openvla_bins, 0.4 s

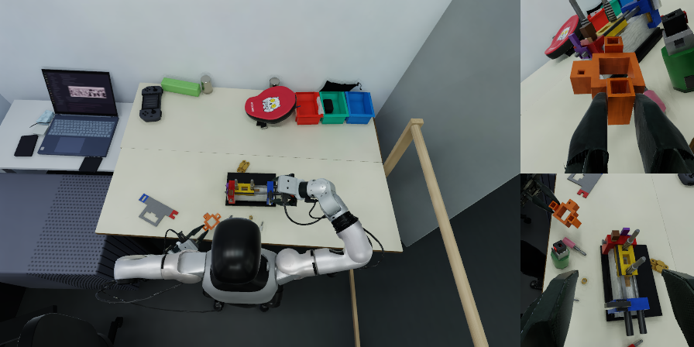R 43 54 931, -79 6 61, 11 -96 24, 61. L -206 204 1069, 66 -61 43, 62 77 14, 17. Camera 1126, 2 -48 -88

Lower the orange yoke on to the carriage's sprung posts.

128 128 129 127 128 128 187 152 109 115 171 117 163 0
